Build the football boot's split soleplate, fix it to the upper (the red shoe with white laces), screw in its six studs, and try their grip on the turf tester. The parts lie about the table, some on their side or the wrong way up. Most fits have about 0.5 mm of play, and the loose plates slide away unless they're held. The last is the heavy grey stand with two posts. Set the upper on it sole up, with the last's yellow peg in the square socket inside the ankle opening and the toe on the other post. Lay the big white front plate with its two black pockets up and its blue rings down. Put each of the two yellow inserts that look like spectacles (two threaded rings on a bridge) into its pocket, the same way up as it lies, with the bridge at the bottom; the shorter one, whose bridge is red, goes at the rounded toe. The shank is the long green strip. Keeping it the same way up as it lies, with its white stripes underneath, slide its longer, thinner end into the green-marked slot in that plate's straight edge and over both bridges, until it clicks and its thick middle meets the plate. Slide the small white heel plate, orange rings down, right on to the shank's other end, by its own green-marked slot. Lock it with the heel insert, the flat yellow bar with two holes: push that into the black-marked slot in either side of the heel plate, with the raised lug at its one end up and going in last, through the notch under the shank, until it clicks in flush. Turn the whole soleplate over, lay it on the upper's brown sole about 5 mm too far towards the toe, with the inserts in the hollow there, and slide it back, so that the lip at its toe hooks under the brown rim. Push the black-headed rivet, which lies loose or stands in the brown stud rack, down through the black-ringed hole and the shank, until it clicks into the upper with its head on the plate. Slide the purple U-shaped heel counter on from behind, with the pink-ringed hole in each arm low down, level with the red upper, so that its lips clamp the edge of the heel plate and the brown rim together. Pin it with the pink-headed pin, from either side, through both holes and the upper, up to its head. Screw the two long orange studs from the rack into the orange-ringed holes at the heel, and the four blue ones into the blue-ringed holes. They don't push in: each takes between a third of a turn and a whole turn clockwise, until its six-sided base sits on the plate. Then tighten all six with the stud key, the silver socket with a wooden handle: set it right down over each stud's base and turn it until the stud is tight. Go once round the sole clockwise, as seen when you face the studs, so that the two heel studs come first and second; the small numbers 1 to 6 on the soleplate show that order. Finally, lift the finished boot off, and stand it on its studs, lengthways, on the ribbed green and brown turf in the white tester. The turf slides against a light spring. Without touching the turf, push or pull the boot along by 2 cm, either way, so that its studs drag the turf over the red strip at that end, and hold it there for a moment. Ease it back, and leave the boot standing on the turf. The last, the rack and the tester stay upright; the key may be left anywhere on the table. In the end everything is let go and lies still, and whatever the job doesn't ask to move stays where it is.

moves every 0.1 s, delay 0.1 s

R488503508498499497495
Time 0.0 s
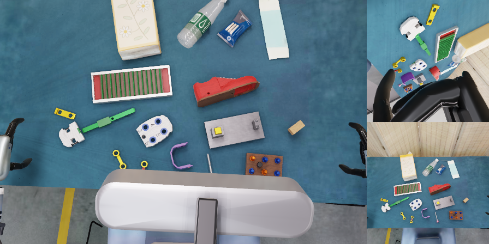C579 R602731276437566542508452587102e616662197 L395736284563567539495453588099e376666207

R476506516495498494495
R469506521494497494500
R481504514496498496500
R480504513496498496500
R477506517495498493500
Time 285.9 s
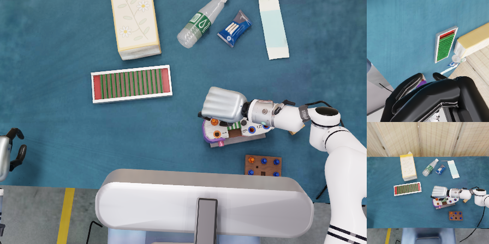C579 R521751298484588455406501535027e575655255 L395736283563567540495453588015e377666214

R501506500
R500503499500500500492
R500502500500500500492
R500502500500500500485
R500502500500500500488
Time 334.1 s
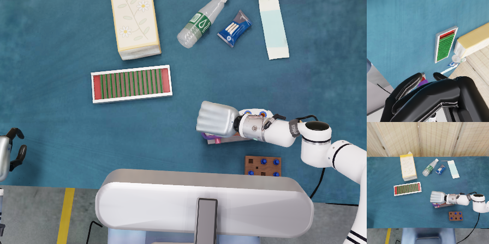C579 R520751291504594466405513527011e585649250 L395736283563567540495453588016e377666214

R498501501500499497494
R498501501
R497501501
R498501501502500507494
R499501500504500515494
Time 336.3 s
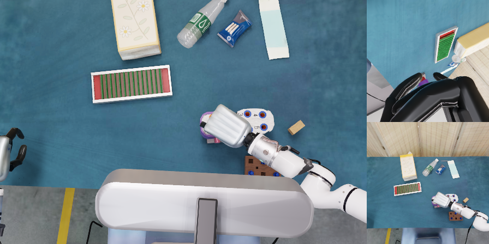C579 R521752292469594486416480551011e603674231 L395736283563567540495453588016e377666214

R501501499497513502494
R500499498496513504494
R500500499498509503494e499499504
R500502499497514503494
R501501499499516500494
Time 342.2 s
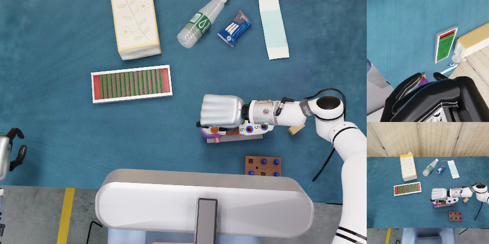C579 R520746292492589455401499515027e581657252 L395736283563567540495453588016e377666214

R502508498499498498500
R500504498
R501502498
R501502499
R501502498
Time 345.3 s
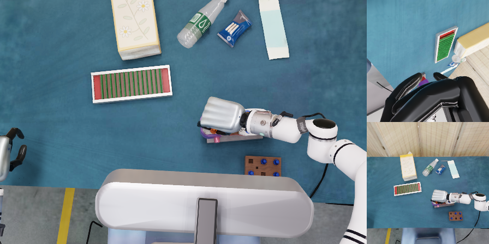C579 R520754292482588457407500538016e589661247 L395736283563567540495453588016e377666214

R503500500499520500500
R503500500499520501500
R502500500498520501500
R502500499497521502500
R503500499497521502500
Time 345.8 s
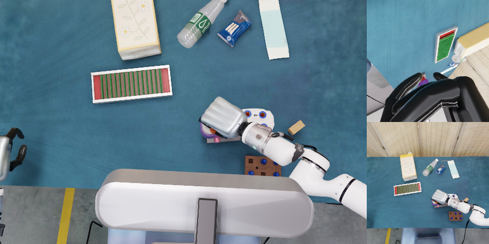C579 R520754292470589466424500565016e601678229 L395736283563567540495453588016e377666214

R504501501499521501500
R503501501500519500500
R503501501500519500500
R502501501500519499500
R502501501500519499500e462524480
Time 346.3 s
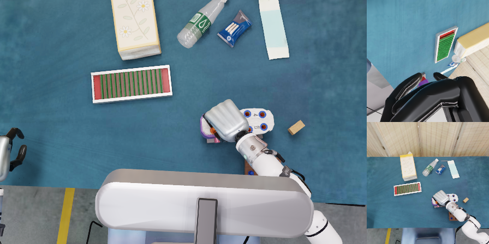C579 R520754292458588477450500587016e587711206 L395736283563567540495453588016e377666214

R502501500500511500518e482510491
R502500500501502499518
R502500500500500499509
hold
hold
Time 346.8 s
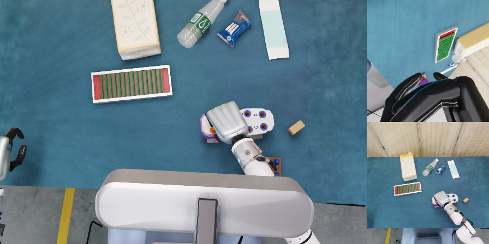C579 R520754292456588482462500592022e578717201 L395736283563567540495453588016e377666214

hold
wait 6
R500498500500500500508
R500495500500500500508
R499490500500493501506
R497487500500485501500e543469529
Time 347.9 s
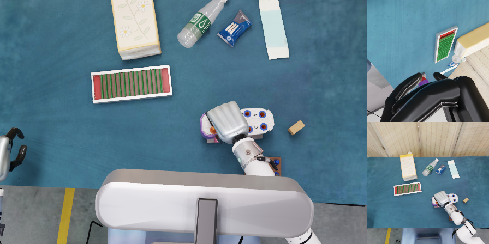C579 R521753292457588481460500592027e580715203 L395736283563567540495453588016e377666214

R499491502500482500500e549459533
R499497501500481499500
R499500499500482500500
R498498499500482501500
R498498500499483502500
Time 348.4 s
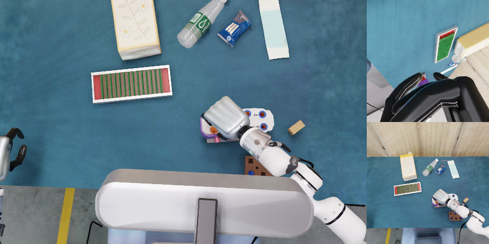C579 R521751292466589469433500575027e598694218 L395736283563567540495453588016e377666214

R499497501500483501500
R500497502500483501500
R502496505501482500500
R502496503503478499500
R499498498503478499500
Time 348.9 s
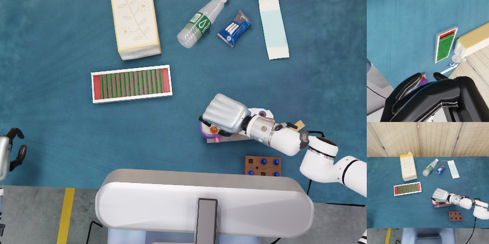C579 R521751292473587459417500555027e595658243 L395736283563567540495453588016e377666214

R498501497502479499500
R497502496500480500500
R498504496500480500500
R498507495500480500500
R497509493499487500500
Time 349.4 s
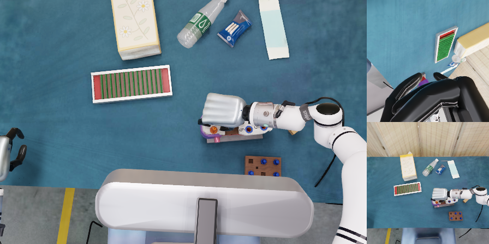C579 R521751294490588454402500521027e581659252 L395736283563567540495453588017e377666214

R497509493499495500500
R499507495
R500505498500500500492
R500504498500500500492
R500503498499500500485
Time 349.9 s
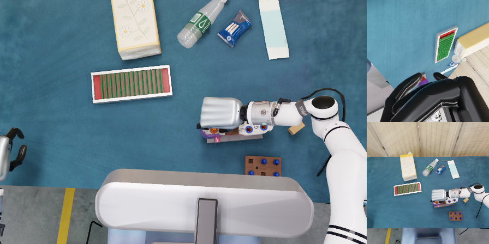C579 R520753293493589454401500514026e578664254 L395736283563567540495453588017e377666214

R500503498499500500488
R500502497
R500502497
R500502497499507500500
R500502497499515500500
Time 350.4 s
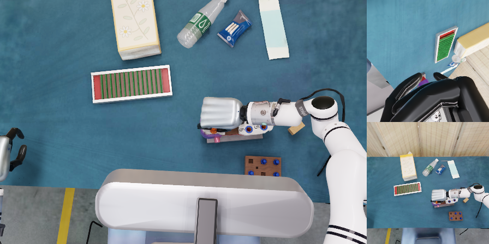C579 R520754293493589454401500515014e579664253 L395736283563567540495453588017e377666214

R500502498499518500500
R500502498499519500500
R501502498499519500500
R501501498498519500500e523502484
R501501498498519500500e526512480
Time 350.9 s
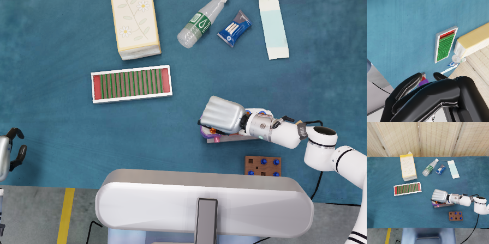C579 R520754293479589460410499544014e591661245 L395736283563567540495453588017e377666214

R500501498497520501500
R499503498497519502500
R501501497496513502500
R502501495495515503500
R501502497499517500500
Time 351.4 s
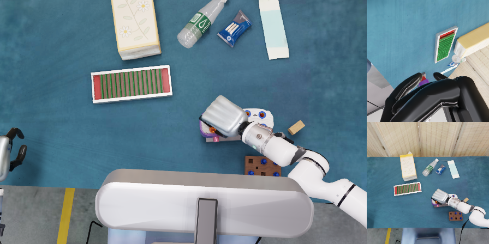C579 R520754292468588466425499567014e601684225 L395736283563567540495453588017e377666214

R503502500500519500500
R502502500500519499500
R502502500500519499500
R501502500500519500500
R501502500500518500500e464521480
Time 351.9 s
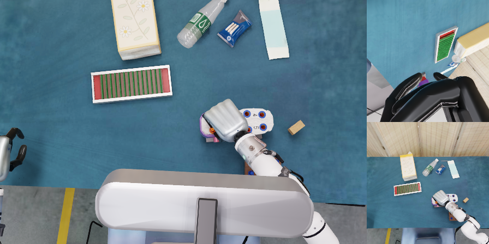C579 R520754292460588476448499585014e586712205 L395736283563567540495453588017e377666214

R501502499499511499519e483509492
R501502499500502498519
R501501499500500500510
hold
hold
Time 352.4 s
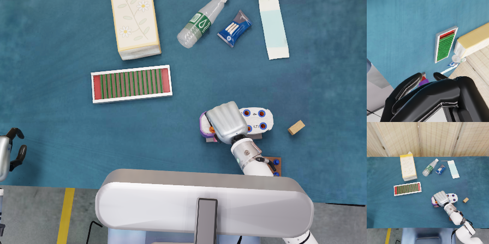C579 R520754292456588483462499593023e577717201 L395736283563567540495453588017e377666214

hold
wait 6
R500498500500500500508
R500495500500500500508
R499491502499492499506
R498489503499485499500e544469536
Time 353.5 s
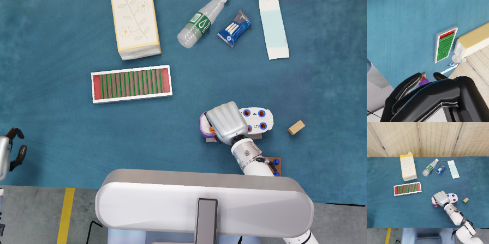C579 R520753292456588481460500592027e579715203 L395736283563567540495453588017e377666214

R499492504500482500500e549459536
R500497502501481499500
R500498501500482500500
R499497501500482501500
R500497502500483501500
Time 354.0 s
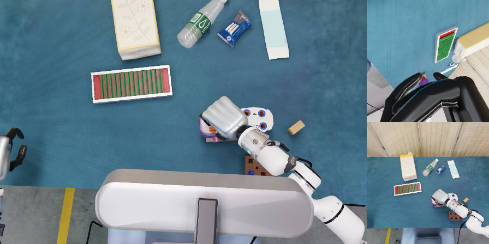C579 R520751292466588468433501574027e598694219 L395736283563567540495453588017e377666214

R498498501500483501500
R499496503500490501500
R503494508502489500500
R502497504502484499500
R500497501504479498500
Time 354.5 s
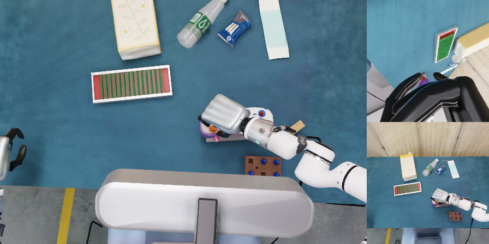C579 R520751292472587459418501558027e596661241 L395736283563567540495453588017e377666214

R498498500503479499500
R498501499502479499500
R496501497501479500500
R496504496501479500500
R497506496500479500500
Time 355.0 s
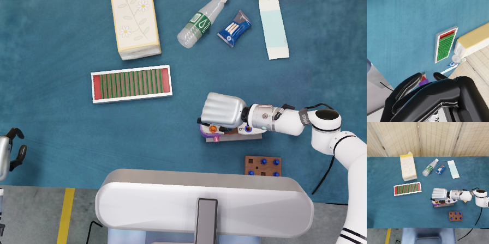C579 R520750294485588455405500531027e583656251 L395736283563567540495453588017e377666214

R497508494500487500500
R496509494500495500500
R498507497
R499504499500499500492
R499503498500499500492
